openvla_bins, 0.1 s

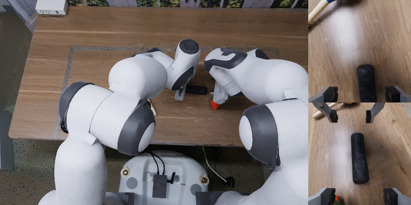R 260 -77 1068, -36 26 90, 21 -91 35, 60. L 122 -85 1080, 2 36 93, 21 -91 35, 59. Camera 1065, 0 -35 -94

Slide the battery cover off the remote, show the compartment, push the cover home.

128 128 128 128 128 128 197 128 128 127 128 128 128 197
